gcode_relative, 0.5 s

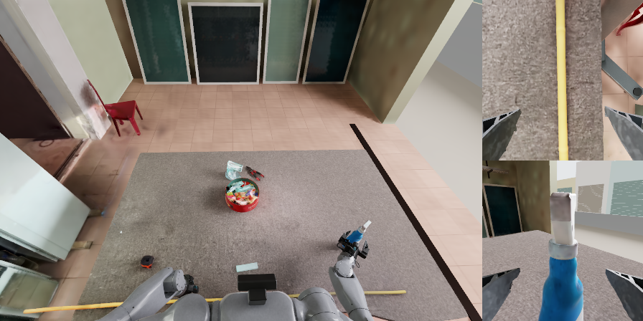R 388 -606 187, 73 -68 -9, -68 -73 0, 82. L 151 282 100, -1 -21 -98, -100 1 0, 82. Camera -112 58 1326, 69 -3 -72, -3 -100 1

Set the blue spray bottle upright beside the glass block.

T1 G91 G1 X17.0 Y-15.6 Z-1.9 A0.0 B0.0 C0.0 S82.6
T2 G91 G1 X0.0 Y0.0 Z0.0 A0.0 B0.0 C0.0 S82.2
